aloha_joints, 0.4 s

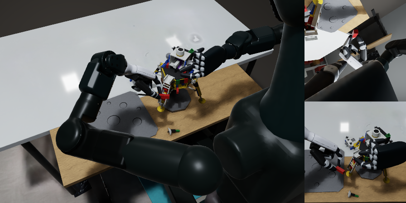R joints -78 -52 80 -21 -96 7 -31, 345 31 319, 26 86 -43, -81 43 39, 30, tips -29 55 215, -22 102 208, -28 67 143, -46 80 131, -69 89 130. L joints -61 46 -37 -3 -12 5 -68, 348 103 235, -58 -47 -66, 77 -59 -25, 11, tips 9 78 217, 3 111 213, 16 73 153, 34 84 140, 58 94 142. Camera -140 383 901, 56 -28 -78, -45 -89 0
[-1.057, 0.795, -0.643, -0.055, -0.210, 0.083, -1.182, 0.12, 0.009, 0.078, 0.217, 0.003, 0.111, 0.213, 0.016, 0.073, 0.153, 0.034, 0.084, 0.140, 0.058, 0.094, 0.142, -1.356, -0.909, 1.401, -0.360, -1.674, 0.125, -0.533, 0.31, -0.029, 0.055, 0.215, -0.022, 0.102, 0.208, -0.028, 0.067, 0.143, -0.046, 0.080, 0.131, -0.069, 0.089, 0.130]

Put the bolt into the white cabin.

[-1.248, 0.792, -0.738, -0.002, -0.278, 0.175, -1.204, 0.00, 0.009, 0.078, 0.217, 0.003, 0.111, 0.213, 0.016, 0.073, 0.153, 0.034, 0.084, 0.140, 0.058, 0.094, 0.142, -1.355, -0.907, 1.400, -0.359, -1.669, 0.109, -0.537, 0.27, -0.029, 0.055, 0.215, -0.022, 0.102, 0.208, -0.028, 0.067, 0.143, -0.046, 0.080, 0.131, -0.069, 0.089, 0.130]
